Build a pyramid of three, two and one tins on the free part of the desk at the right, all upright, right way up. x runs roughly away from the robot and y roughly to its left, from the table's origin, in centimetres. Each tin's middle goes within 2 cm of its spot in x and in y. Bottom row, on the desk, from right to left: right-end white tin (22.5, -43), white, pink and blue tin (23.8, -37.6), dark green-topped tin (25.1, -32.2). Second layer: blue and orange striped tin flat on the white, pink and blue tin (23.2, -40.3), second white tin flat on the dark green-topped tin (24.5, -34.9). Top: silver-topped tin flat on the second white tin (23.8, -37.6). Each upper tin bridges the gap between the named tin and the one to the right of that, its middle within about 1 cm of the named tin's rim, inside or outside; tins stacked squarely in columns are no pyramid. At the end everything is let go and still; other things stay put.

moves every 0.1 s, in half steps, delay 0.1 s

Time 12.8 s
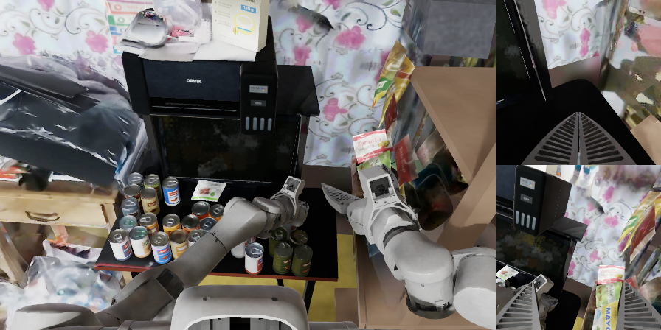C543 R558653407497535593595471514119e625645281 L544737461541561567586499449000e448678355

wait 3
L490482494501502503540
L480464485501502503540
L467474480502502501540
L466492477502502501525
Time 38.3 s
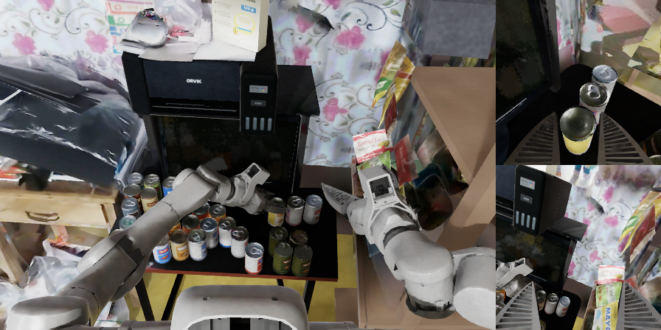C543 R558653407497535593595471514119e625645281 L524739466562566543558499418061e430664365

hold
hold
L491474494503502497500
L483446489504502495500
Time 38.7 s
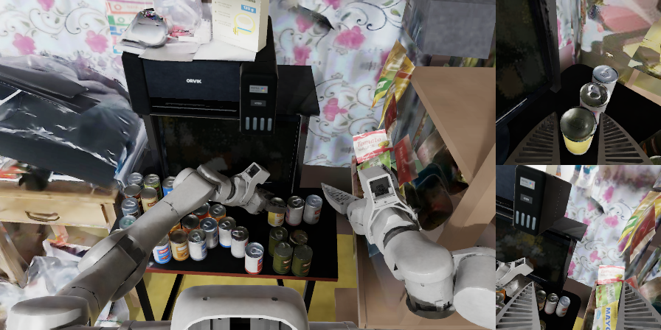C543 R558653407497535593595471514119e625645281 L524738466562566544558500418061e429664365

L455462477502512496500
L438490466499522497500
L439500475500520500500
L439496480501520503500
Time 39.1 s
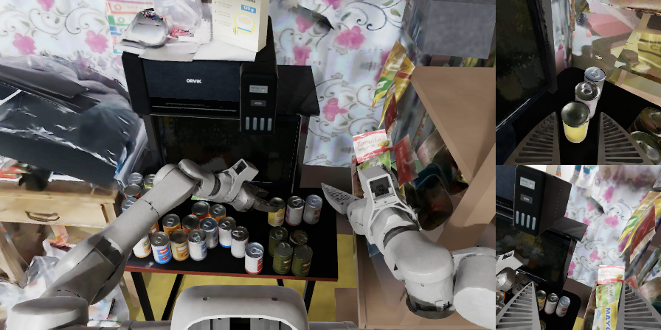C543 R558653407497535593595471514119e625645281 L516732461568564537549499413061e419663362

L435498474501524503500
L438500483501520503500
L438502481500520504500
L435500474500524506500
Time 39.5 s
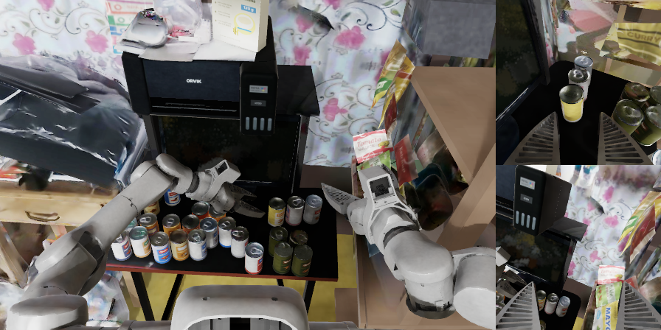C543 R558653407497535593595471514119e625645281 L505732456572564526534499406061e413658363

L442498483500520504500
L447496487500516504500
L453500483500516504500
L456500486500516504500
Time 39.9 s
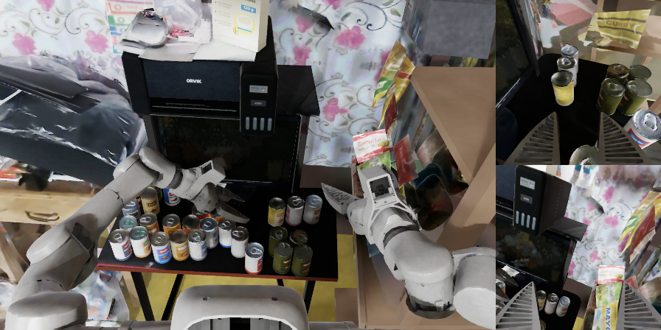C543 R558653407497535593595471514119e625645281 L495732452573567515520500402061e411654364

L464500488500512504500
L477496493501508503500
L480500492501508503500
L480500492501508503500
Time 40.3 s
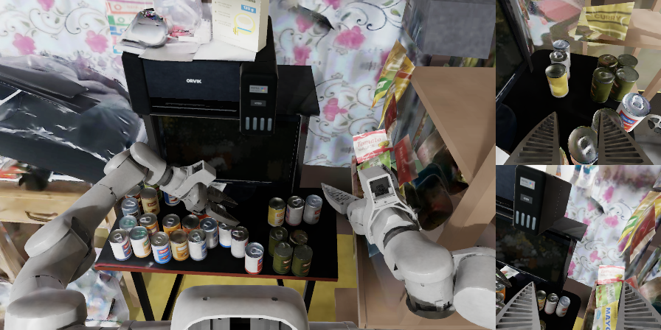C543 R558653407497535593595471514119e625645281 L488731450572568509512500401061e411650365

L483500493499506502500e501476509
L486500497e502476512
L482490508502502501500
L486494503502504501500
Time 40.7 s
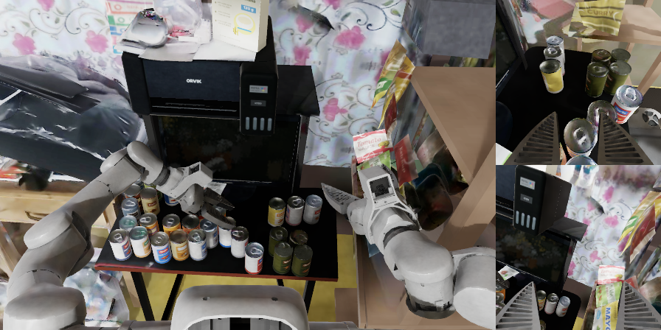C543 R558653407497535593595471514119e625645281 L486732449572569506508500400061e411648367

L489498495
L492498493501504503500
L493500495e502486505
L494502498e506488507
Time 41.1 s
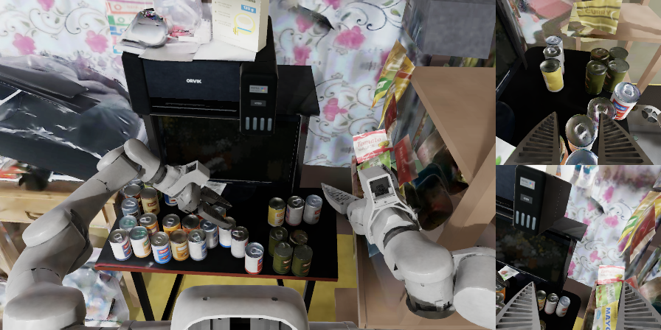C543 R558653407497535593595471514119e625645281 L485733447571570504506500400061e411646367

L494492509
L498494504
L499496502
hold
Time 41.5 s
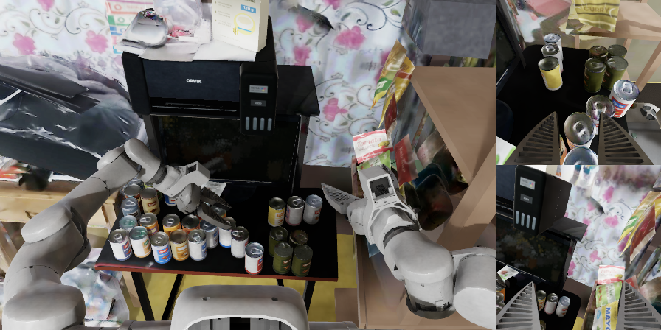C543 R558653407497535593595471514119e625645281 L484732448571570504506500400061e411645368

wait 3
L502508501
L503516503
L506518500
L505518498
L502514496e518494509
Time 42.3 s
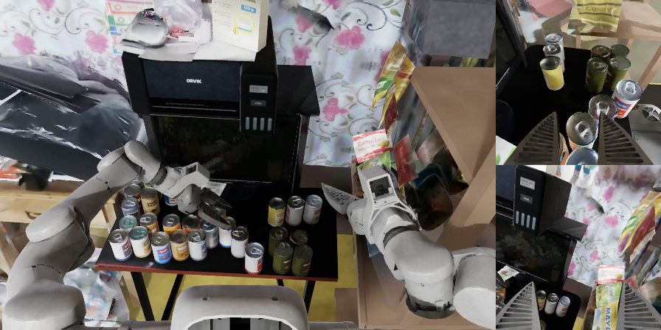C543 R558653407497535593595471514119e625645281 L484733449572570505506501400061e413645368

L500514494e514492508
L497504503
L498508499
L498512495
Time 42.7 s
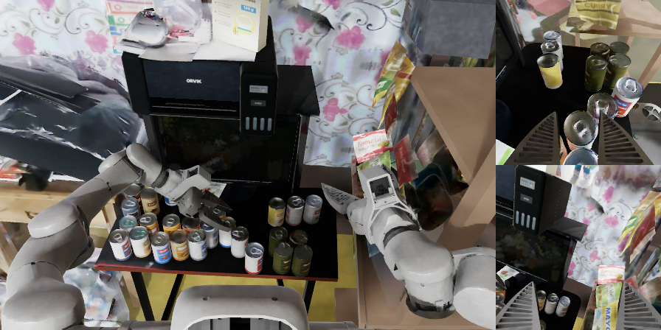C543 R558653407497535593595471514119e625645281 L485735448571570505506501400061e414645369

L499512493
L499510493
L498506495
L498506495e507500503
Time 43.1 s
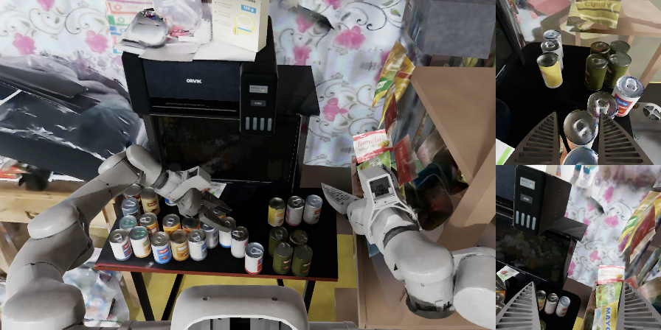C543 R558653407497535593595471514119e625645281 L485736448571570505506501400061e414645369

L500506496
hold
hold
hold
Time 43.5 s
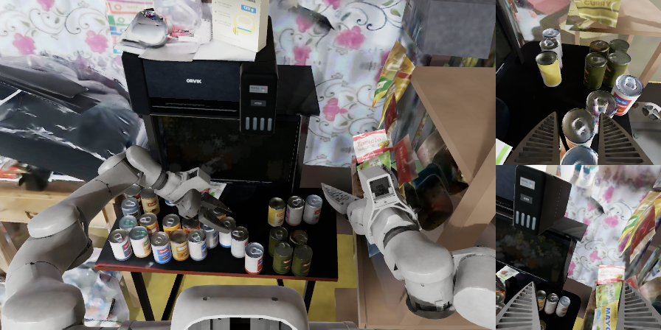C543 R558653407497535593595471514119e625645281 L484737448571570505506501400061e414645369

hold
L501502498498502499494
L501500498498500499494
L503498497500500500488
L498502499500500500488
L496506498500500500488
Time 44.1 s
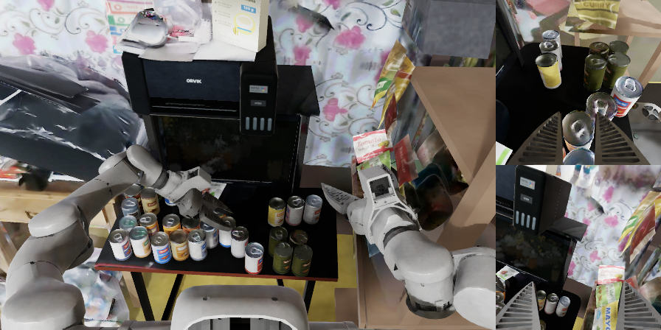C543 R558653407497535593595471514119e625645281 L485736448572570505506501400047e414644369

L499506497500500500488
L497504497499500502494
L496504498499500502494
L502480505499494502494
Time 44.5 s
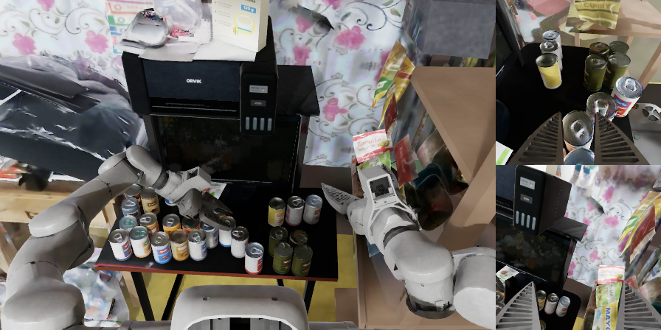C543 R558653407497535593595471514119e625645281 L485736448572570505506501400047e413644369

L509454510500488500504
L514436519501476498500
L514436523501466498500
L511444515500462500500
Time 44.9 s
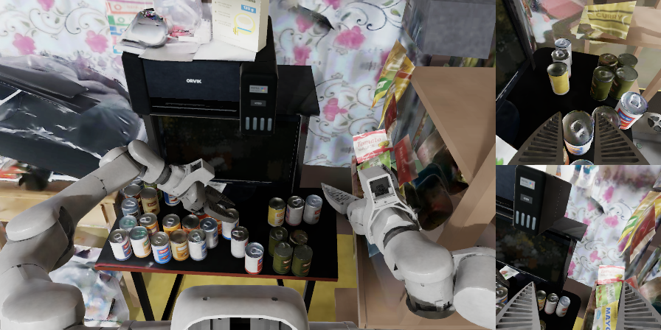C543 R558653407497535593595471514119e625645281 L488726451570570516522500402047e404642365

L513448512500462500500
L526454504500464500500
L540460497497466501500
L557472487497470501500
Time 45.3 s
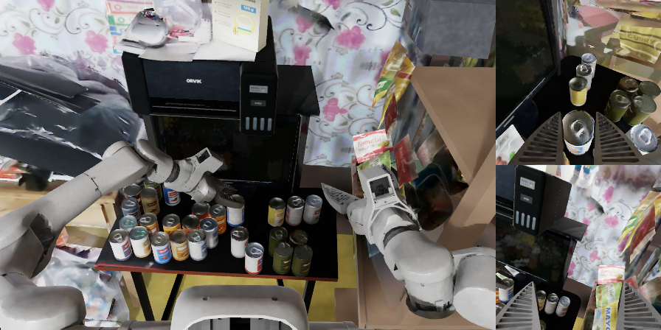C543 R558653407497535593595471514119e625645281 L492717452564570533546501411047e397642360

L572480482500474500500
L574490476499480497500
L577492475499482497500
L580490479498480499500
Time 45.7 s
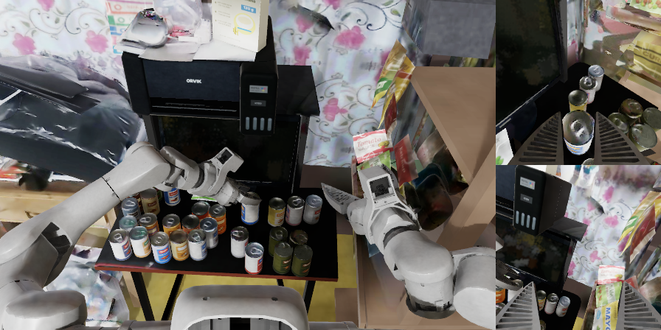C543 R558653407497535593595471514119e625645281 L506713450554570546564501423047e403651360

L586490475498480499500
L563492478499488497500
L565492479499488497500
L567486489501480498500
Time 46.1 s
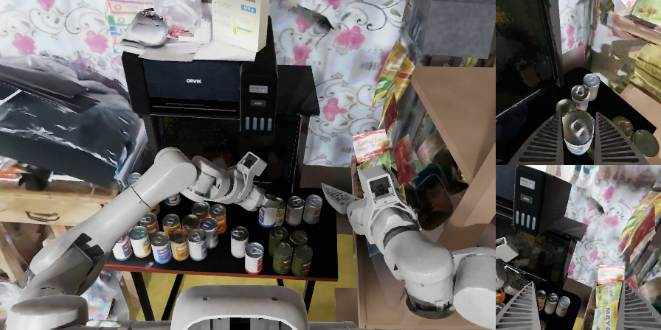C543 R558653407497535593595471514119e625645281 L516712447548570552573501431047e413660361

L589486478500480496500e582532510
L562492480498490495500e542502513
L546486519501486498500
L548486547503478499500
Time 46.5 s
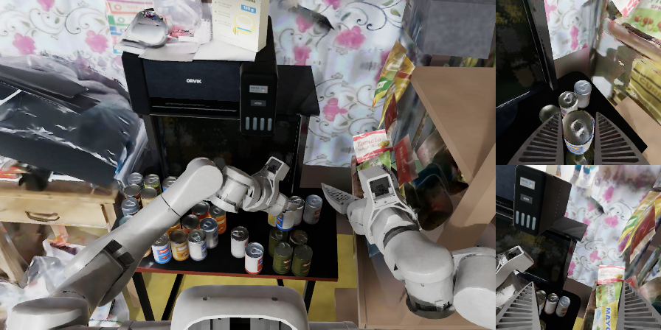C543 R558653407497535593595471514119e625645281 L529712445542571557580500441047e426665363

L573486538502480496500
L557486551501482498500
L544488557501486498500
L531486556502490496500
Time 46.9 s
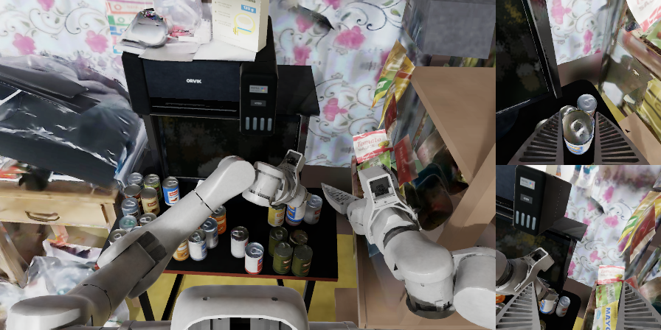C543 R558653407497535593595471514119e625645281 L539712455532571563589501453047e441662367

L527486545502492496500
L517488533503494499500
L516488524503496499500
L514490525503496499500
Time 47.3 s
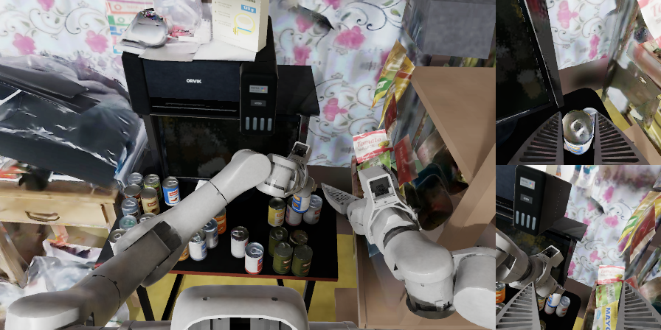C543 R558653407497535593595471514119e625645281 L543712461530571564590500457047e447657369

L514488523501496498500
L511488520
L510488517503496499500
L508490516
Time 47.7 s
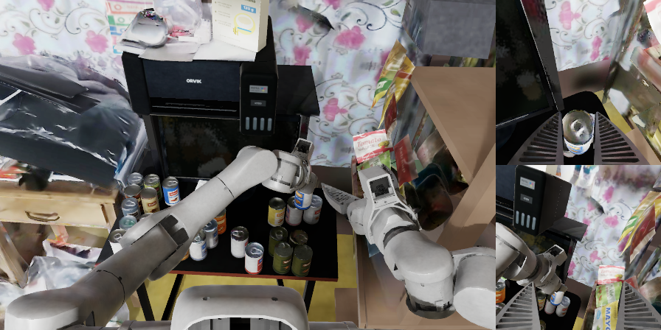C543 R558653407497535593595471514119e625645281 L545712465529571565591500460047e451653371

L510490513
L507490514
L507490514501498498500
L505490513
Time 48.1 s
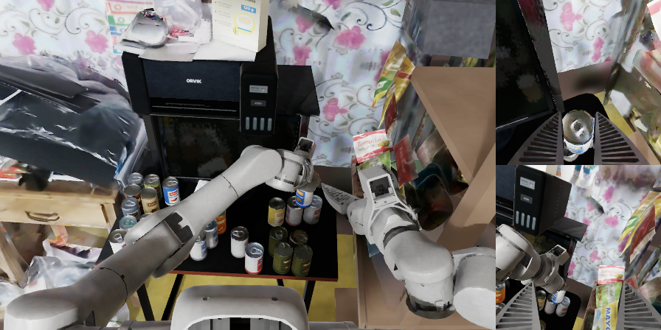C543 R558653407497535593595471514119e625645281 L545713467528571565592500461047e453652371

L505488509
L504488506
L503490503
L502490505
L502490505
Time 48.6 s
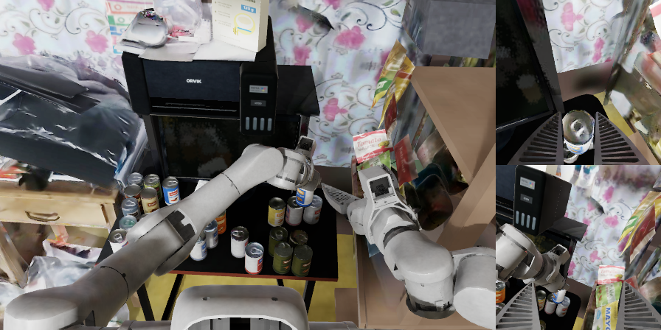C543 R558653407497535593595471514119e625645281 L546712467528571565592500461047e454651371

L500492504
L501496503
L501496503
hold
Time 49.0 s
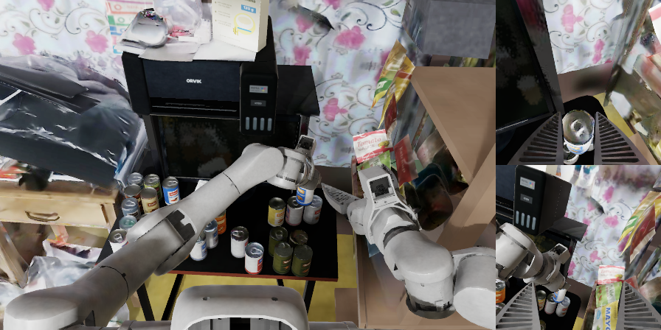C543 R558653407497535593595471514119e625645281 L546712467528570565592500461047e454650371

hold
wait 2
L501508503
L502516505
L504516502
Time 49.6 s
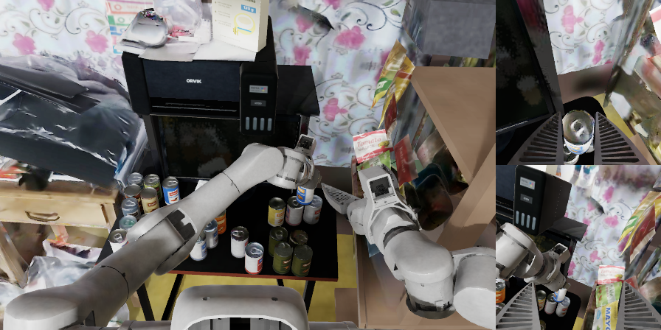C543 R558653407497535593595471514119e625645281 L546712468528570566592499461047e454650371

L503512499
L501506498502500501514
L499506497500500500513
L497508497499500502508
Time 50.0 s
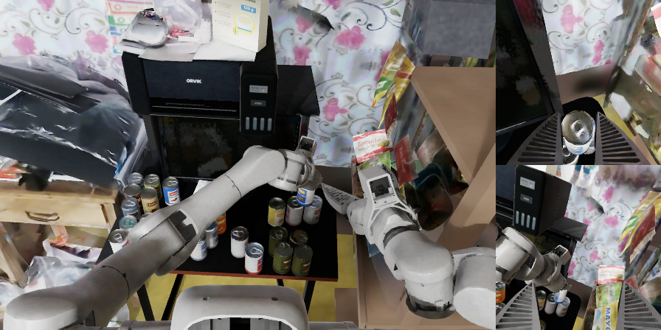C543 R558653407497535593595471514119e625645281 L547713469529569566592499461054e455650371

L496508498
L497508497
L500506496
L487486484505504498500
